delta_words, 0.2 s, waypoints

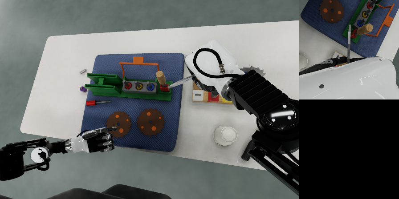R 23 446 178, -39 92 9, -37 -25 90, 3, tips -36 134 216, -32 154 203, -40 120 159, -60 125 150, -80 130 142. L -250 562 52, 78 -49 40, 47 87 16, 21, tips 36 127 222, 32 164 207, 41 123 159, 61 128 151, 82 135 145. Camera 745, -20 95 25, 98 20 0

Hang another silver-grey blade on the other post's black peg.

R right 7 down 4 away 6 tipnear 2 cw 3 close 3t500500500i500500500 L left 11 down 4 near 9 tipnear 1 ccw 1 tipleft 3 open 5
